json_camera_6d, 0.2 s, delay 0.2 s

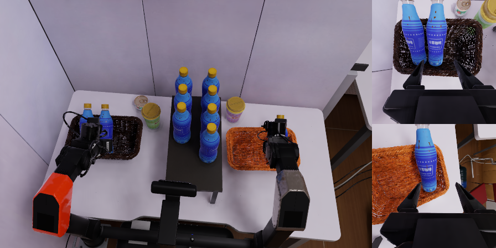R 375 87 1221, 47 -3 88, 88 6 -46, 82. L -332 65 1234, -3 -18 98, 100 4 4, 72. Camera 1262, 0 -51 -86
{"right": {"position": [0.375, 0.087, 1.221], "rotation": [0.043, -0.998, -0.053, 0.884, 0.063, -0.463], "gripper": 0.082}, "left": {"position": [-0.332, 0.065, 1.234], "rotation": [0.044, -0.982, -0.183, 0.998, 0.037, 0.042], "gripper": 0.072}}

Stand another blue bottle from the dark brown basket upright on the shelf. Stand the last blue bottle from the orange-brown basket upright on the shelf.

{"right": {"position": [0.375, 0.089, 1.227], "rotation": [0.045, -0.998, -0.036, 0.883, 0.057, -0.466], "gripper": 0.082}, "left": {"position": [-0.335, 0.066, 1.242], "rotation": [0.040, -0.984, -0.174, 0.998, 0.032, 0.047], "gripper": 0.073}}
